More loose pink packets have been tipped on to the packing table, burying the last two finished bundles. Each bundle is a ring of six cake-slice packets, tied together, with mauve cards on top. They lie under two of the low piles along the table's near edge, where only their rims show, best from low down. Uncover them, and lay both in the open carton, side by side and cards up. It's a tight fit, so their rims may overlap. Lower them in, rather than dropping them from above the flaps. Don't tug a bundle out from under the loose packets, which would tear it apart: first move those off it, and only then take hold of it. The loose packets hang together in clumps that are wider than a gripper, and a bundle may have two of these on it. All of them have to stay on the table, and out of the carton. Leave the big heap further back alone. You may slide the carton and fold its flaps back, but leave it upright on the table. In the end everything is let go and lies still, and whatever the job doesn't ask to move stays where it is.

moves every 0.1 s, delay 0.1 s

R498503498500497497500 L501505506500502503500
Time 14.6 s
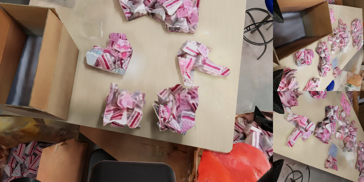C577 R613723293478561576596499529095e572712190 L394690284540558570588496453095e396700188

R496505496499493494500 L501510512499503505500
R491514490497485488500e516488470 L504523527498507511490
R487520485497479483500e523482461 L506533539498511516490e481487505
R485528478494474478500 L511541547497515518482e474482511
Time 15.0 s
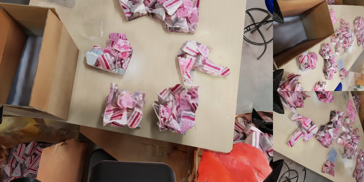C577 R610725292475564573589486543095e575710185 L394696292537563568585507448092e393698190

R483531476494471476500 L509546549495515521486
R482530477494470476495 L510548551495515522482
R482530476494471476495 L511548552495516521487
R482529477494470475494e524474478 L519542542496517519485
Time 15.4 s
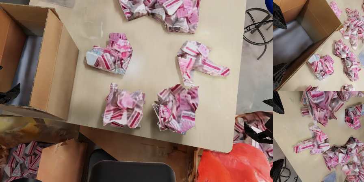C577 R603735284473577557556464575093e583702172 L396713313528576558567528431072e382690199

R481530477494470476500e525474482 L525535533497518518490
R480531477494469476500 L541523515499523513494
R479530478495469476500 L552514501499527508500
R478530479496468477500 L557509491499527506500
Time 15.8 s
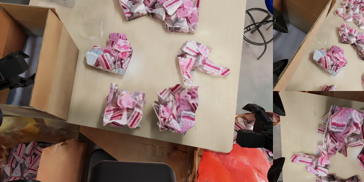C577 R597746276482589542505459591089e592692166 L409725324526583549537538415060e374682212

R477531478497467479500 L557507489500526506500
R476532478499465485495 L558504486500527506500
R475533477500462489495 L557503485500528506500
R479536476499462489494 L553496481498527509500
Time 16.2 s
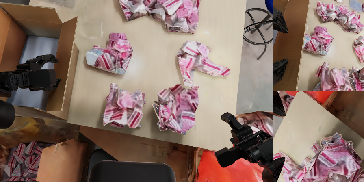C577 R587758269489593535451465580087e599685165 L432728319536586537500539408060e372676219

R488522484498478494500e509495507 L529495487498515507500e500492523
R487521486499478494500 L529489488499515508500
R491514494501485496500e501503505 L520494490499510506500e504500517
R484521488500478495500 L518491493501509504500
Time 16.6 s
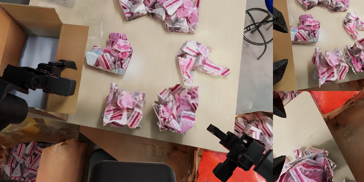C577 R581768263487595529422472556083e605681168 L445726312534591525473534410060e372673229

R481529486502468492500 L513493492499508504500
R475534480501462491500 L511495494499506502500
R475534481501463490500 L505497500
R476530484501465491494
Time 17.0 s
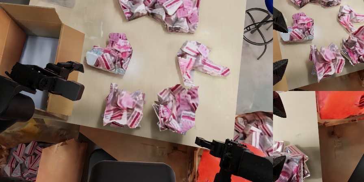C577 R574780257487596525403482515083e608681174 L450724309532592521463532413060e373674233

R476527486501468493494
R484518491501478495495
R488511494500486497500
R495504499500493498500
